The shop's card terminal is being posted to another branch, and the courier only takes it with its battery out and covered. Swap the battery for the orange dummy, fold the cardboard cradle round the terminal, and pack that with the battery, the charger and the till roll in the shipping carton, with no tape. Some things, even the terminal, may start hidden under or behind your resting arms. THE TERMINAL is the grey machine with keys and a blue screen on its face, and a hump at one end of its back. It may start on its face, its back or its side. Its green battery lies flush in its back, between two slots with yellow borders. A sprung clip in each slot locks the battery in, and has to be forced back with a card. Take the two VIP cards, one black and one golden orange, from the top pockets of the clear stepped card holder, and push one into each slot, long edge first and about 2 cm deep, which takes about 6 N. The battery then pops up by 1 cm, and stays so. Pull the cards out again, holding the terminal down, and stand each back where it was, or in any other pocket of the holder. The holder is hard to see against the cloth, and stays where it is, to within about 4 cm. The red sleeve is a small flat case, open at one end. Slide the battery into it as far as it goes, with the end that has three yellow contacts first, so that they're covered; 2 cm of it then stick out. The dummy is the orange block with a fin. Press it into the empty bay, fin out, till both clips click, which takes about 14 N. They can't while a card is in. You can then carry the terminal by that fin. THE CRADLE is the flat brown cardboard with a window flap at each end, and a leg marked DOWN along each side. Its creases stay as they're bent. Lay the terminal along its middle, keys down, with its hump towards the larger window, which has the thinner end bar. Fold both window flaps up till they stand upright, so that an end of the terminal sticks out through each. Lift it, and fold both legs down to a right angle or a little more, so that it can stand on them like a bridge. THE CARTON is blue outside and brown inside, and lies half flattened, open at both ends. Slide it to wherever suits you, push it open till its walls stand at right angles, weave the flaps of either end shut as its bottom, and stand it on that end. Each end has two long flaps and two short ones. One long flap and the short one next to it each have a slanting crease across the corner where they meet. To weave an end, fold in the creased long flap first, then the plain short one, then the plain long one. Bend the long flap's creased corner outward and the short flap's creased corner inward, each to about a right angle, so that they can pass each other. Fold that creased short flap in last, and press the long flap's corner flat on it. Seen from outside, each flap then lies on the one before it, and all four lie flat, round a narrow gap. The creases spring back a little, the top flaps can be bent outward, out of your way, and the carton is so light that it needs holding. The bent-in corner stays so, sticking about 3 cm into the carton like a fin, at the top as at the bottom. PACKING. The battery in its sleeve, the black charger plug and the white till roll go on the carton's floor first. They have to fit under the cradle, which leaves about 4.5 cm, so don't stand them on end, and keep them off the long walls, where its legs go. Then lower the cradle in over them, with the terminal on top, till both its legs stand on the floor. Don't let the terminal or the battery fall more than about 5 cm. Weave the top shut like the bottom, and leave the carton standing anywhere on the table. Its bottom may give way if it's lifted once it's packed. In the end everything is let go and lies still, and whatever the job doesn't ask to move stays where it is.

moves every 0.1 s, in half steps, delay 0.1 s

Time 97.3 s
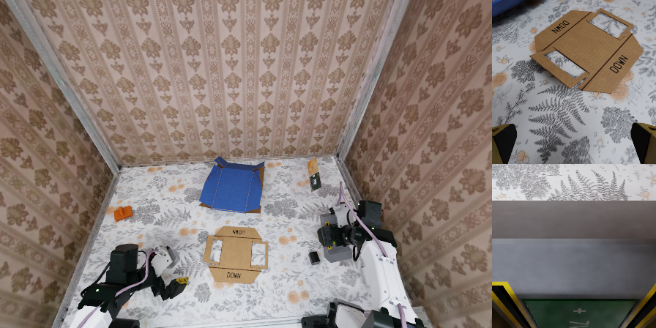C547 R574689342487585552598502520082 L444693315564562545559498419093

R489460524529492502490
R489460524529492502490
R489460524529492502490
R489460524529492502490
R489460524529492502490
R492464523527494501490
R493474521521496501490
R497486516513498500490
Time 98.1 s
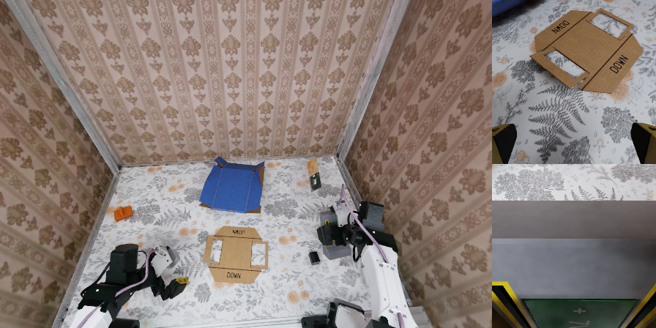C547 R573686343486580558597501522082 L444693315564562545559498419093

R500492513508498501490
R500492513508498501490
R500492511506498500490
R500492511506498500490
R500492511506500500490
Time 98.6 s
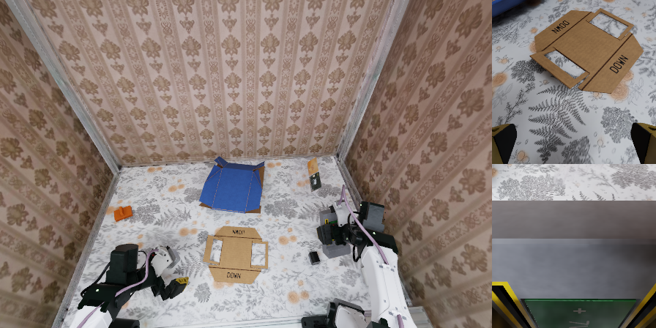C547 R573685344485579560597501523082 L444693315564562545559498419093

R500492511506500500490
R500492511506500500490
R500492511506500500490
R500494511506500500490
R500492511506500500490
R501494509
R499496508
R500496506
R500496506
R500496506
R500496506
R500496506
R500496506
R500496506
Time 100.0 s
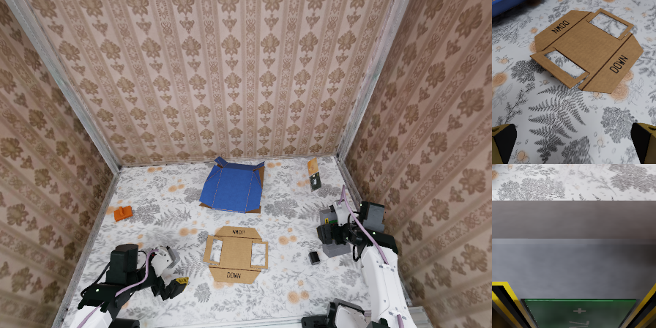C547 R573685344485578561597501523082 L444693315564562545559498419093

R501496504
hold
hold
hold
L519504507495496502460
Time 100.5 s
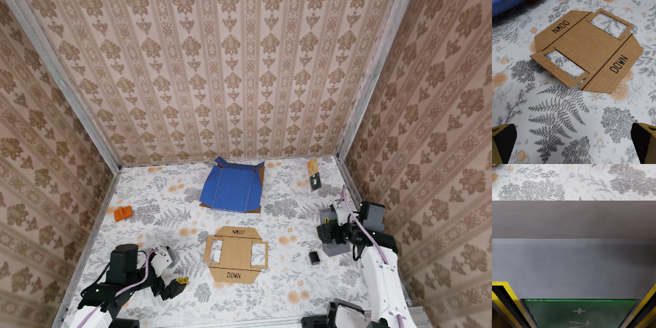C547 R573684345485577562597500524082 L444693315564562545559498419093

L538508512490490505460
L560512521482480508460
L568514537479468512474
L555506549483460513485
L556494563488454511500
